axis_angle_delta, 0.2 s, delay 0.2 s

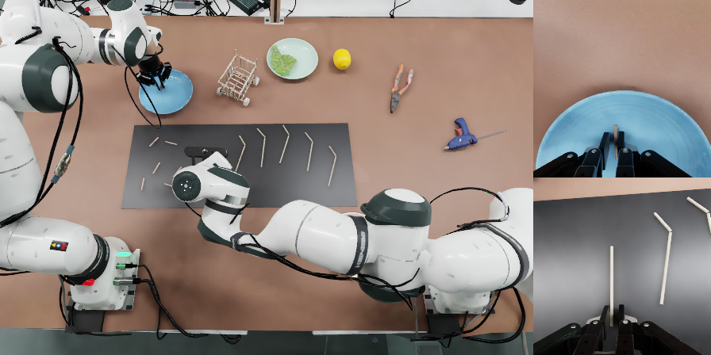R 280 211 22, 43 -2 -90, -4 -100 1, 15. L 646 442 18, -1 0 -100, 45 -89 0, 15. Camera -105 33 1017, 36 0 -93, 1 -100 0

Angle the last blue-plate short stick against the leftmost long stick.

right position: 0.4 0.4 -0.6; rotation: 0.45 -0.46 0.77 0.7; gripper: 1.5
left position: 0.2 -0.1 0.0; rotation: -0.16 -0.99 0.06 0.2; gripper: 1.5
